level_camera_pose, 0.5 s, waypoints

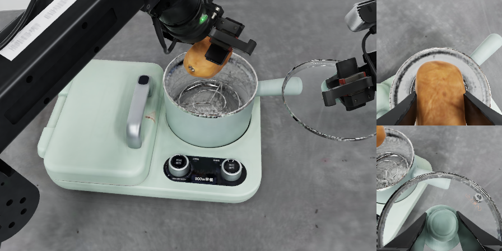R 213 399 388, -28 73 63, 92 1 40, 29. L 34 404 465, 32 83 45, 81 0 -58, 40. Camera 620, 0 79 61, 100 0 0
R553600347472573563592501540029 L508601366532583545581500442040

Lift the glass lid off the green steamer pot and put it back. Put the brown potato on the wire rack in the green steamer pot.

R553599347472572563592501540000 L510614369532583545581500442000
